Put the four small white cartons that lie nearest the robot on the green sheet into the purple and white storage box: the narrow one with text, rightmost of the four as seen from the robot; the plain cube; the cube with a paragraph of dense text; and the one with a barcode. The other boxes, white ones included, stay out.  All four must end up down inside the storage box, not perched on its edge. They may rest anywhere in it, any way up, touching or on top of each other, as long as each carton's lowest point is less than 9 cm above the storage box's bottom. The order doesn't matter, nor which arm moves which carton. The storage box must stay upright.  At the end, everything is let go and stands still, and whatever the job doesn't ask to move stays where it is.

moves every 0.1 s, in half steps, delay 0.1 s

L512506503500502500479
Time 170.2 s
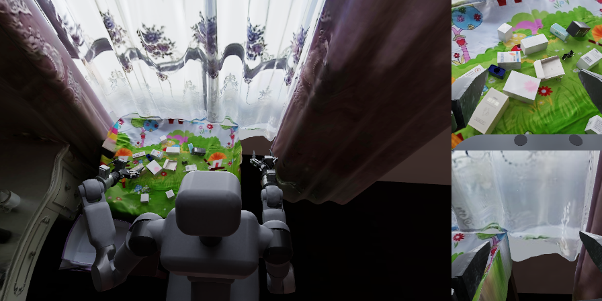C560 R555808427495525597600498506089e559803264 L388810406539557573589496456088e389790270

L525514507500502502479
L547524514497510506484
L562528518493518509495
L566530520492524513500
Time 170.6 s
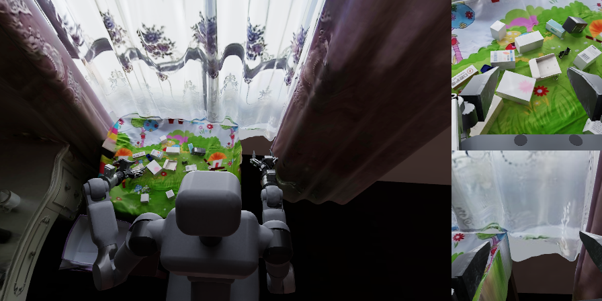C560 R555808427495525597600498506089e559803264 L395815408541560568587498450068e387789273

L566534520490526515500e449472538
L551528514493520511500e456474531
L549528512493520511500
L557534515490524513500
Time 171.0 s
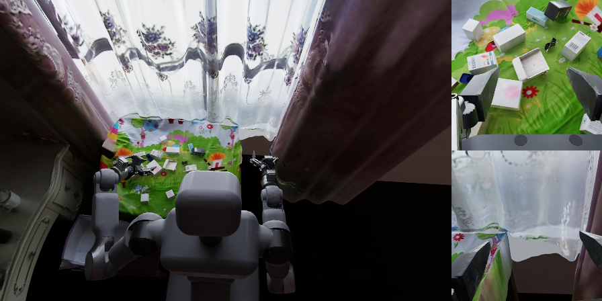C560 R555808427495525597600498506089e559803264 L405820411545567560579502439068e380786279

L547524514493520511500
L547526514493520511500
L555534515490524515500
L547526514493520511500
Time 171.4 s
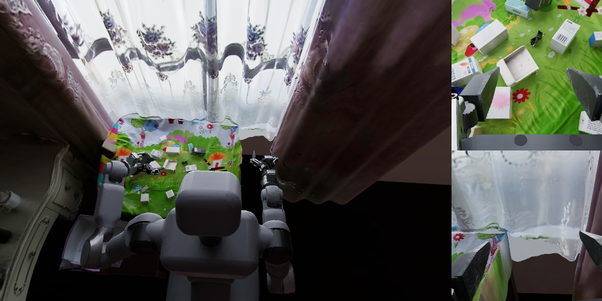C560 R555808427495525597600498506089e559803264 L415826414547574548569504427068e375783288

L547526514493520511500
L552536517490524515500
L546526516493520511500
L546528516493520511500
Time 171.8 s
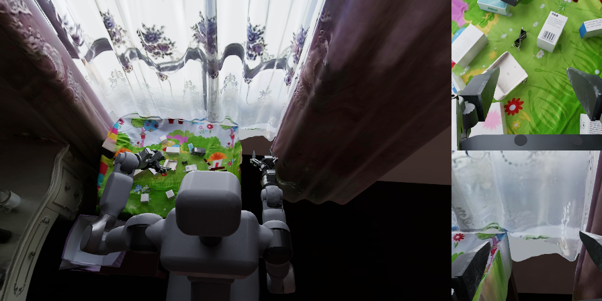C560 R555808427495525597600498506089e559803264 L426832417546581536555505417068e373781303

L550536516490524515500
L547526514493520511500
L546528516493520511500
L550538516490524513500
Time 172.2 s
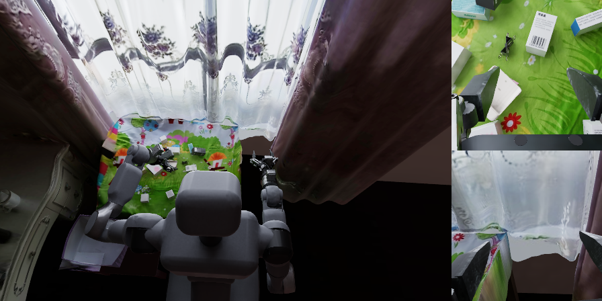C560 R555808427495525597600498506089e559803264 L434838419543586525543505410068e375780314

L549530514493520509500
L542530515493518511500
L540534515492520513500
L547532514493520511500e526486566
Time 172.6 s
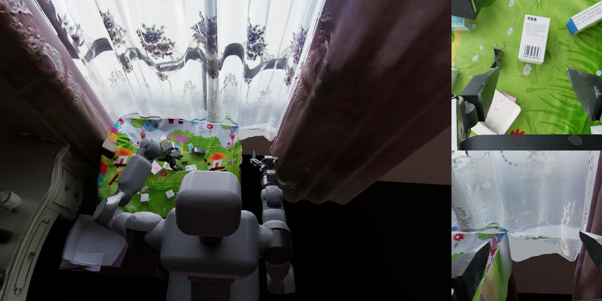C560 R555808427495525597600498506089e559803264 L443845421539591514529502404068e380780327

L531528510495514509500e516484548
L519524510497508506500
L517522506498506504500
L513518506498504504500
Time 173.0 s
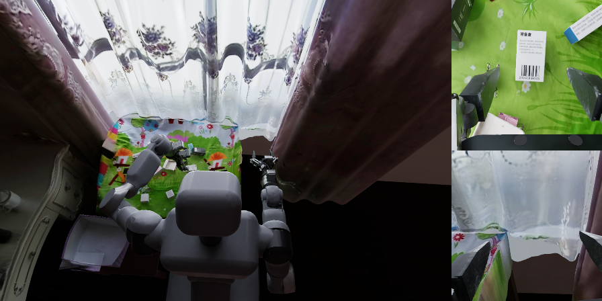C560 R555808427495525597600498506089e559803264 L449850423535593508520500402068e385779336

L513512506498504502500
L509508505e500488516
L506508503e496488514
L501510504500502504500
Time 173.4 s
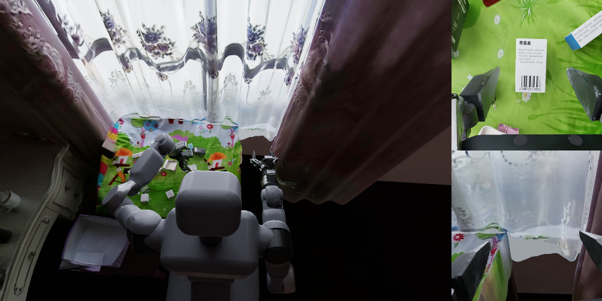C560 R555808427495525597600498506089e559803264 L452852424535594506518499402068e387778339

L506512503
L510510503
L504506502
hold
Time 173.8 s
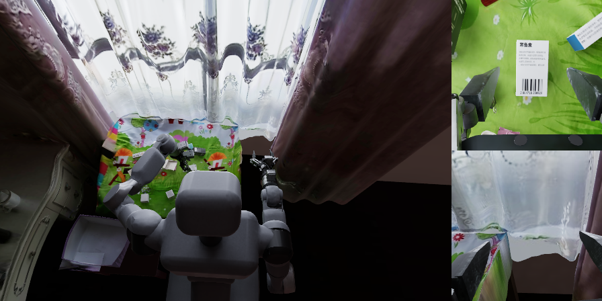C560 R555808427495525597600498506089e559803264 L453854424533594505518499402068e387778340

hold
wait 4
L502506500
L502514498
L502524496500502500500
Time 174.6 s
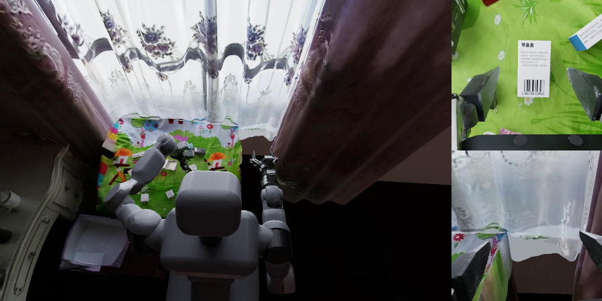C560 R555808427495525597600498506089e559803264 L453855425533594506518500402068e388778340

L501532494
L499536494
L499538496
L499534496
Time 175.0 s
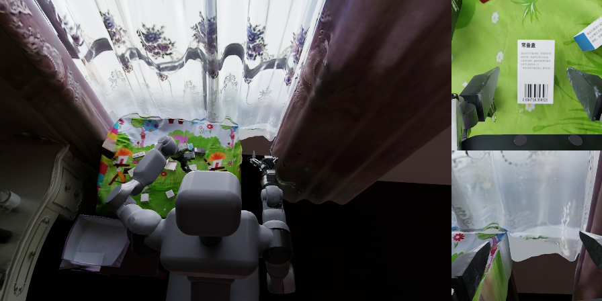C560 R555808427495525597600498506089e559803264 L454860425534594506516500401068e389779340

L499528494
L499520494
L499516496
L499510496498500500460
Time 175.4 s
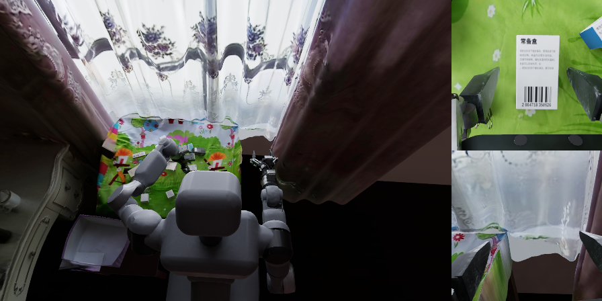C560 R555808427495525597600498506089e559803264 L454864425533594506517500401068e391781340

L499506496498500500460
L500502496500500500460
L500502496500500500460
L500502496500500500468
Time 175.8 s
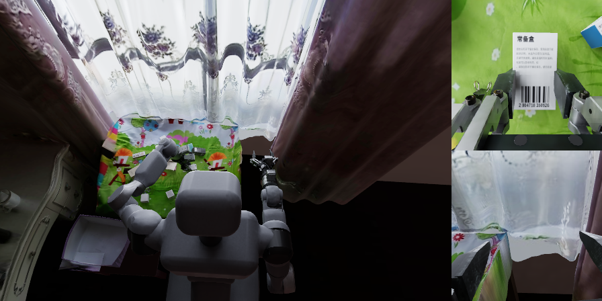C560 R555808427495525597600498506089e559803264 L454865425534594506516500401032e391781340

L499502496500500500469
L499502496500500500469
L498502498498500500469
L496486498
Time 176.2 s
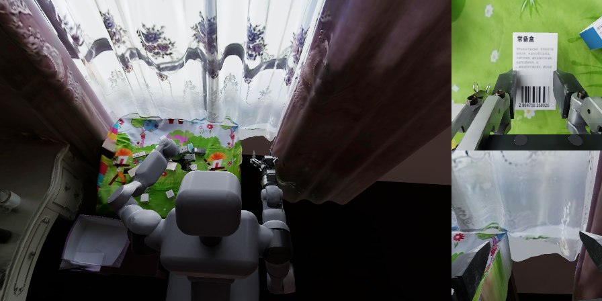C560 R555808427495525597600498506089e559803264 L454865424534594506516500401032e391781340

L498472498
L498450502
L500436502
L500442504
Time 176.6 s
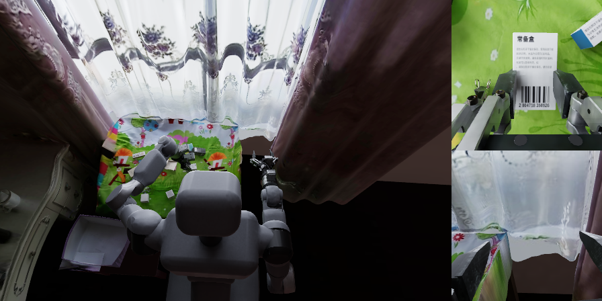C560 R555808427495525597600498506089e559803264 L454859424533594504516499401032e389779340

L501458504e481478508
L500480500e485484504
L496494501
hold
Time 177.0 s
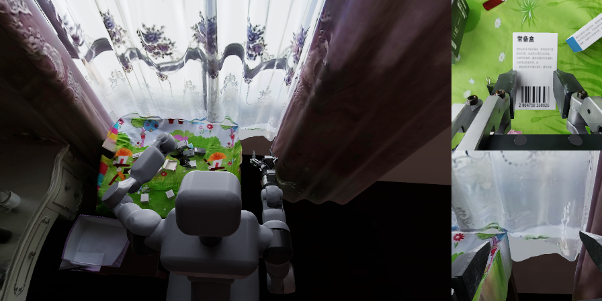C560 R555808427495525597600498506089e559803264 L454852424534594505516499401032e386776341

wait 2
L489492491
L480486481
L462486465500496500490
L455490454500492500490
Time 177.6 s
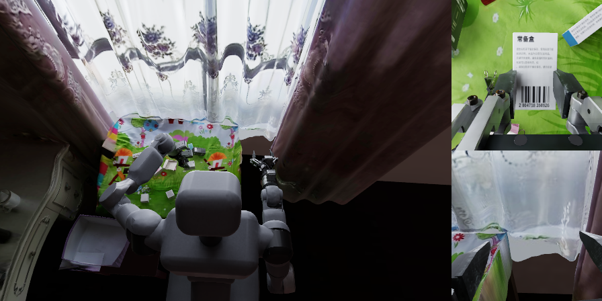C560 R555808427495525597600498506089e559803264 L450850421534594505517499402032e382775337

L448494447500488500490
L450494446500484500490
L452496450500484500490
L454498450500484500490
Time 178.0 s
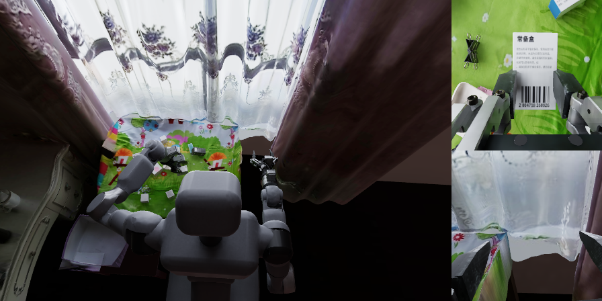C560 R555808427495525597600498506089e559803264 L440849413533594509527500404032e374773327

L450500449500482500490
L446500445500482500490
L462500461500488500490
L462500461500486500490
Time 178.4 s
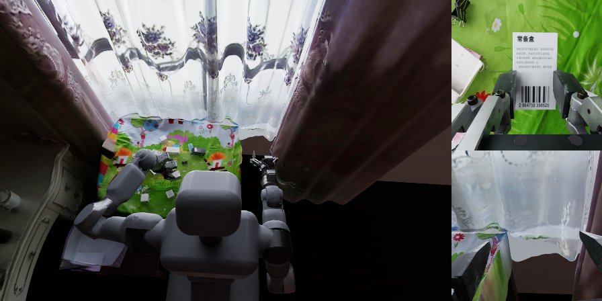C560 R555808427495525597600498506089e559803264 L431849404531594513538500408032e366769314

L455498454500482500490
L440502444498480502490e436392462
L459502459498486504490e454414480
L459504455498488504490
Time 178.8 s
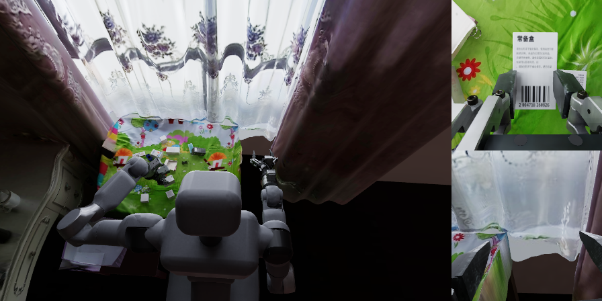C560 R555808427495525597600498506089e559803264 L422849396531594517550500413032e358757306

L458500452500484500490
L442502445500482502490
L463502459500488502490
L463502457498488502490
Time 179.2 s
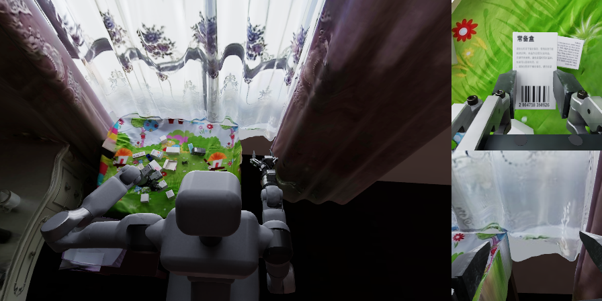C560 R555808427495525597600498506089e559803264 L413849388528594520559500419032e352743299

L458500452498484498490
L442502445498482502490
L459504457498488502490
L463504453498488502490
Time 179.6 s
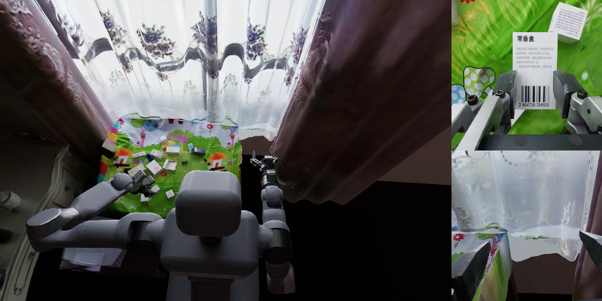C560 R555808427495525597600498506089e559803264 L403849379525594524569500428032e350722299

L454504448500484500490
L441506436498482504490
L460508451496488501490
L463504453496488500490
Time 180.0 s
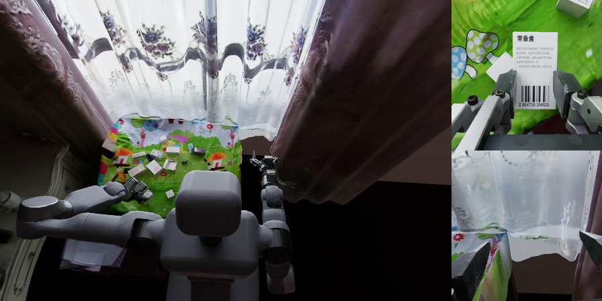C560 R555808427495525597600498506089e559803264 L395849372522594527576500435032e351706304

L454502452498484500490
L441502442498480502490
L463502459498486502490
L461502459498488502490
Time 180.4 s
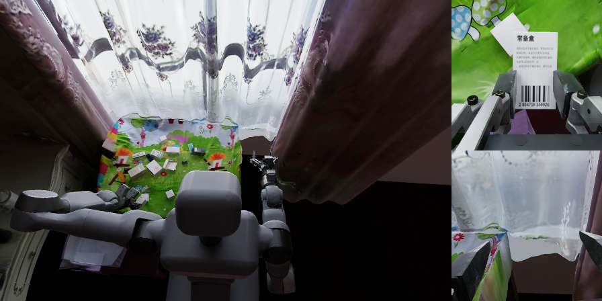C560 R555808427495525597600498506089e559803264 L385849362519594528584500446032e354696306

L457498456500484500490
L442500445498480502490
L460502461500486500490
L458502463500486500490
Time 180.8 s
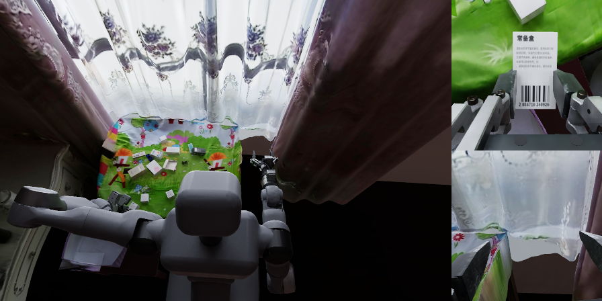C560 R555808427495525597600498506089e559803264 L378849355516594530589499454032e355691307

L449500455500482500490
L438500446498480502490
L458500463498486502490
L460504465500488502490
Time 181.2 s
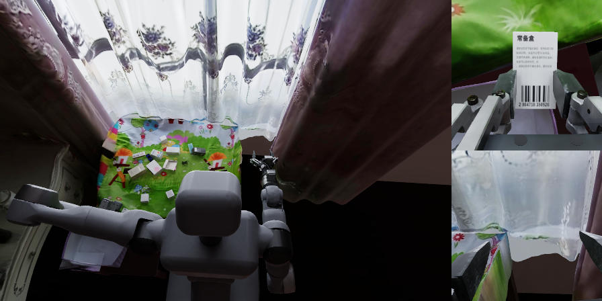C560 R555808427495525597600498506089e559803264 L369849346513594532594499465032e356689308

L455508460502484500490
L451512454498484502490
L455518456498484500490
L455524460500484500490
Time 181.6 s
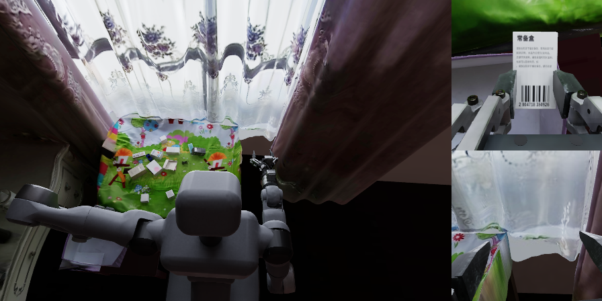C560 R555808427495525597600498506089e559803264 L360851338509594533597499477032e356691307

L453536454500486500490
L457542458500488500490
L460550461498492502490
L464554467
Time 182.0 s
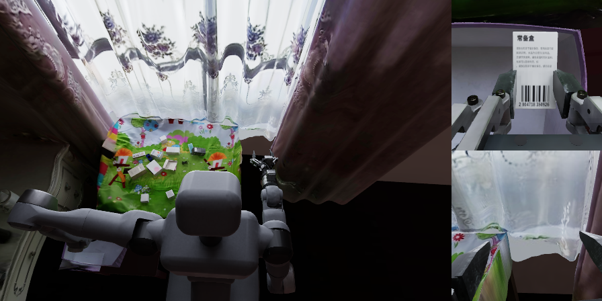C560 R555808427495525597600498506089e559803264 L351859330506594534599499485032e353698305

L471562474
L475568477
L484546486
L485548492
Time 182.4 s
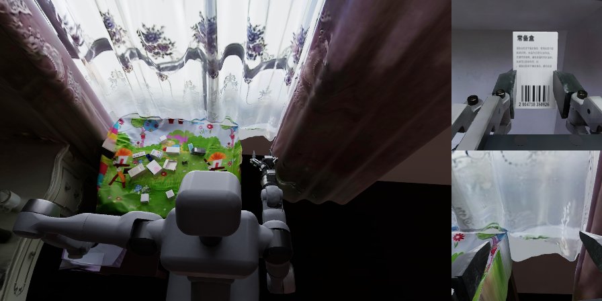C560 R555808427495525597600498506089e559803264 L348870327505594534599500486032e351709302

L487562494
L495570493
L492560501
L491552505
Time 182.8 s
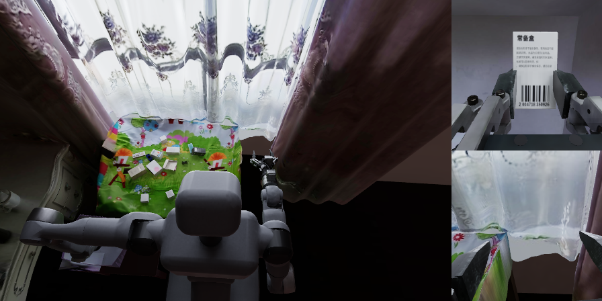C560 R555808427495525597600498506089e559803264 L346883325505594533599500486032e349721299

L493546505
L496532503
L495524505
L498522504
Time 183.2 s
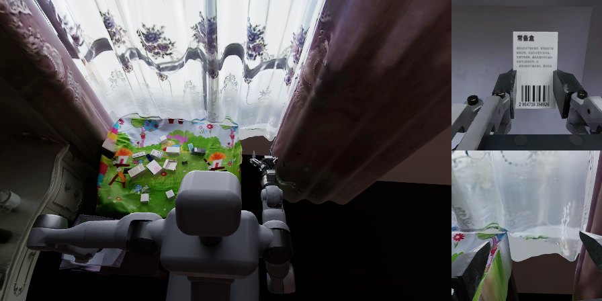C560 R555808427495525597600498506089e559803264 L346890325505594533599500486032e350729296

L500520504
L498518504
L498514504
L498510504
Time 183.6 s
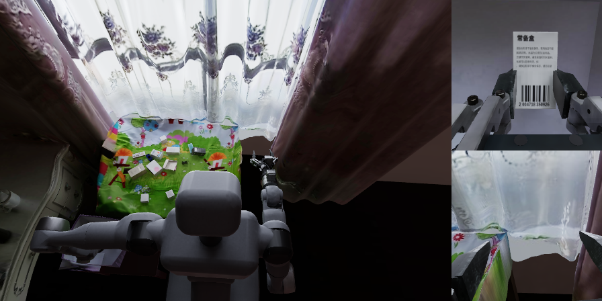C560 R555808427495525597600498506089e559803264 L346895325505594533599500486032e350733295

L500510504
L500512504
L502512502
L500508502500500498523
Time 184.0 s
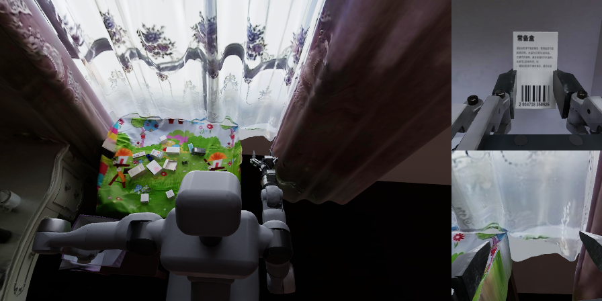C560 R555808427495525597600498506089e559803264 L346896325505594533599500486032e350735295

L500502504500500498523
L498500504500500500520
L500500504500500500508
hold
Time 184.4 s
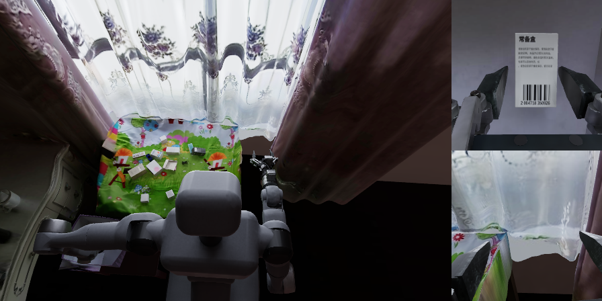C560 R555808427495525597600498506089e559803264 L346897325506594533599499486053e351736295

hold
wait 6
L500484500
L500468500
L498440498
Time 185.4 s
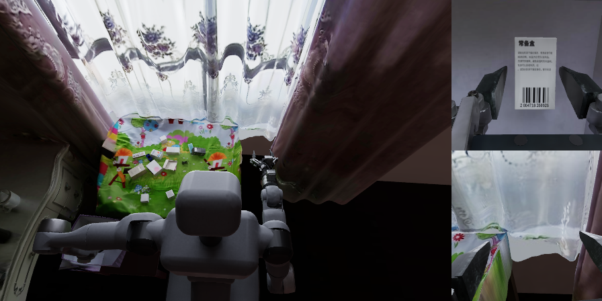C560 R555808427495525597600498506089e559803264 L346895326506594533599499486054e350733295

L503426494
L509408495
L515398496
L522404501500502500500
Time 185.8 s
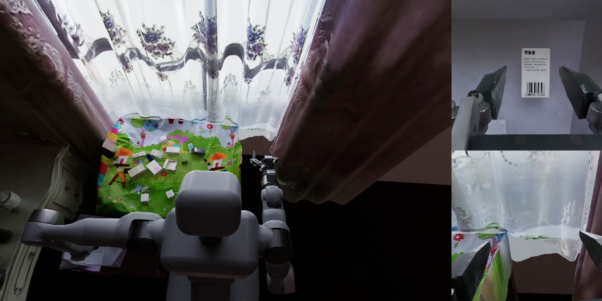C560 R555808427495525597600498506089e559803264 L345879327505594534599500486054e350718300

L530418502498504500500
L540434505498510498500
L537440513498514498500
L544448520500520498500
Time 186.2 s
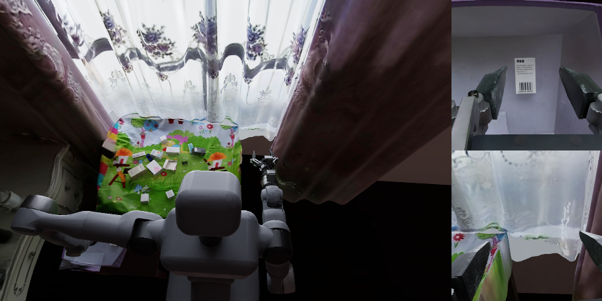C560 R555808427495525597600498506089e559803264 L350862329507594533598500479054e352700305

L547452526500526500500
L554462533500528500500e515460524
L558466537500530500500e515466522
L564478534500532498500
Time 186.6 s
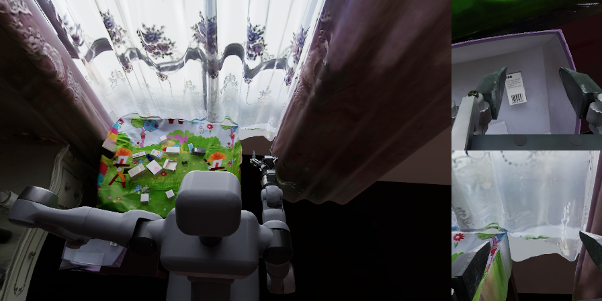C560 R555808427495525597600498506089e559803264 L360854335514594531592500460054e355693308

L566484536500532498500
L551490528500524500500
L550492532500524500500
L558496533500528500500
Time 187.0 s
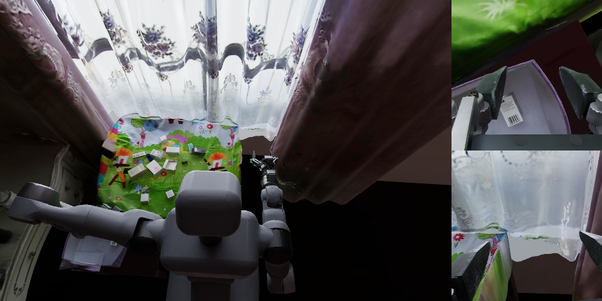C560 R555808427495525597600498506089e559803264 L370852341519594528583500444054e356690310

L554496535500524498500
L557500531500524498500
L560502534500530500500
L557500531500526498500
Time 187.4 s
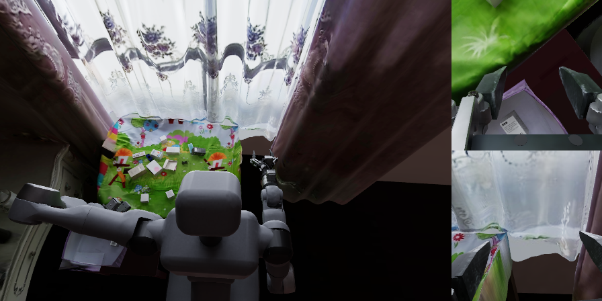C560 R555808427495525597600498506089e559803264 L382851348524594523568500427054e355692309

L556498533500524498500
L560500534500528498500
L556498533500524498500
L554498535500524498500
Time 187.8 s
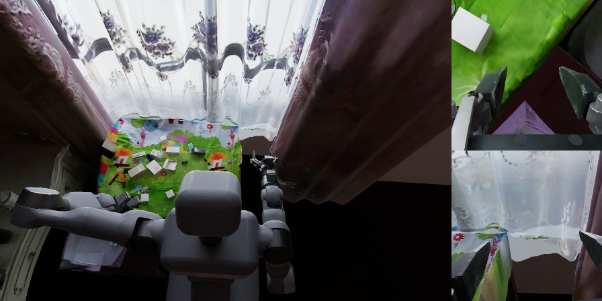C560 R555808427495525597600498506089e559803264 L391851354528594518556500417054e354697308

L560500536500530498500
L554500535502524498500
L552498537502524500500
L558500537500530500500
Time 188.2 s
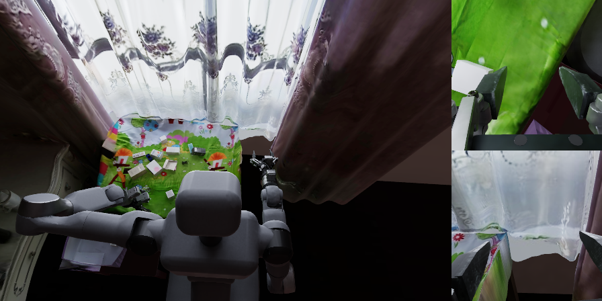C560 R555808427495525597600498506089e559803264 L401851360531594512539499408054e351708304

L554498539502524498500
L551496543502522496500
L559496544502526498500
L557494547502520496500
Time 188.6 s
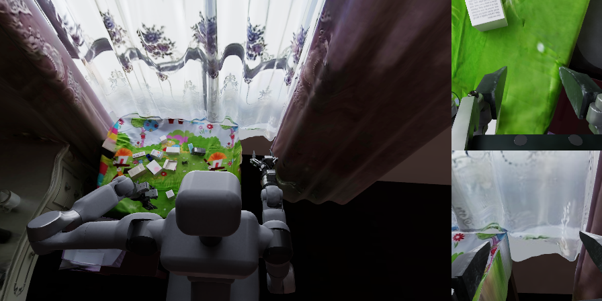C560 R555808427495525597600498506089e559803264 L411852366532595505519499402054e350732296

L555492545502524496500
L557498543502528500500
L556498537502524498500
L556496537500526498500
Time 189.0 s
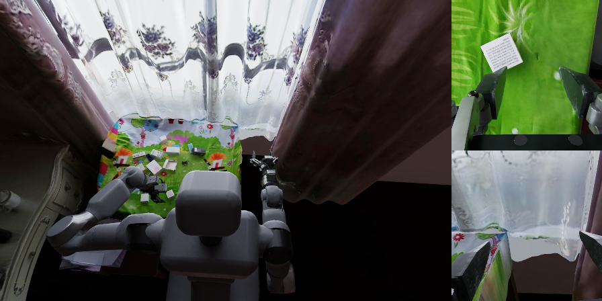C560 R555808427495525597600498506089e559803264 L424851374534594499499500400054e357755300

L554500539500530500500
L554498535502524498500
L550500534500524498500
L556500537500530500500
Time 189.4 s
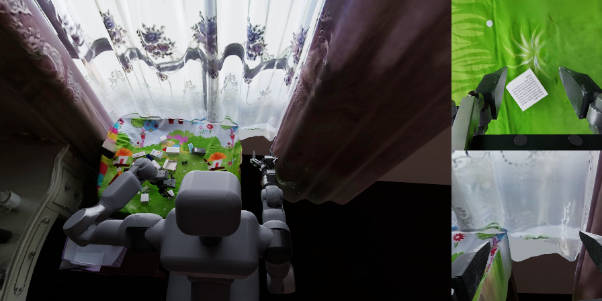C560 R555808427495525597600498506089e559803264 L433851380533594494483500401054e362765309

L554500535500526500500
L550500534500526500500e529508572
L554502537500530500500e532500581
L548500532500526500500
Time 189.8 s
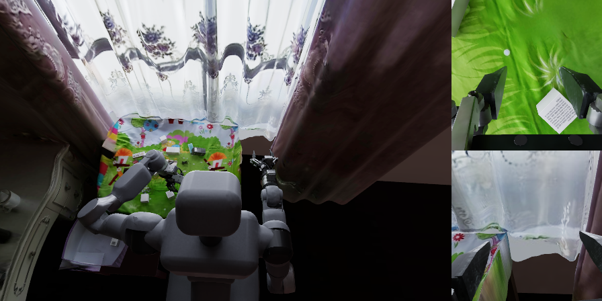C560 R555808427495525597600498506089e559803264 L445851388531594486461500408054e371770324

L548502532500526500500
L550504536500528500500e543496576
L550502532500524500500e535484573
L542506535500522502500
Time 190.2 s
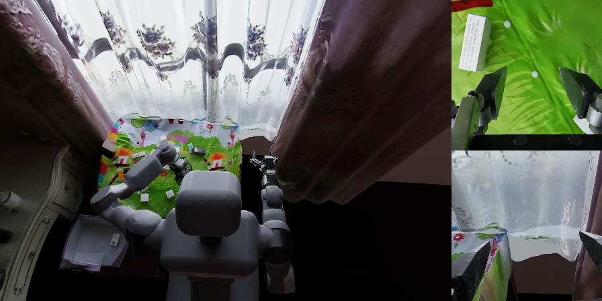C560 R555808427495525597600498506089e559803264 L454851394529594482447500415054e378771337

L546510534500522502500
L548508532500520500500
L526506519500510500500e519472545
L518508516500504502500e509464539
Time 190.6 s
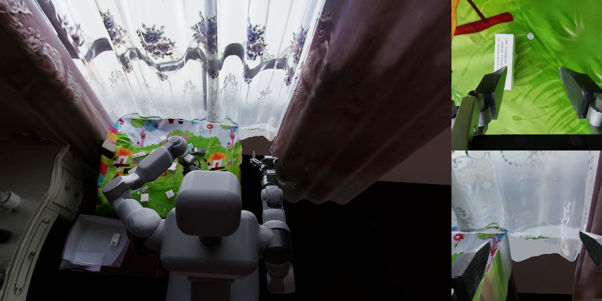C560 R555808427495525597600498506089e559803264 L464852400527594478435500424054e387771348

L510512515500506504500
L523510513
L519510510e513478528
L513508510500502500500e507470527
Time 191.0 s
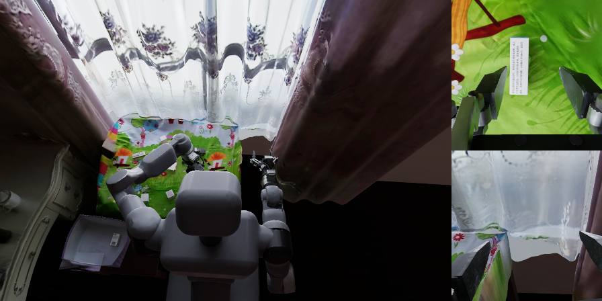C560 R555808427495525597600498506089e559803264 L469854403526594477433500426054e390766354

L503506508
L504508502
L508512501
L508514503e506478519
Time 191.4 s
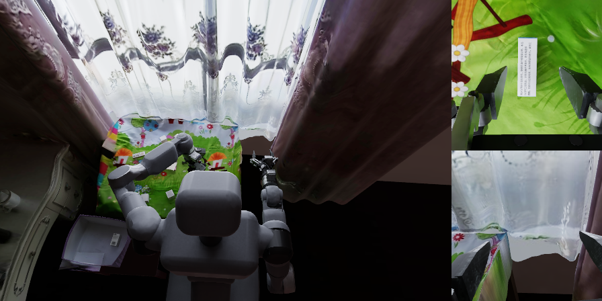C560 R555808427495525597600498506089e559803264 L469855404525594477433500426054e391763357

L508514503e505474521
L496508503
L498504500
hold
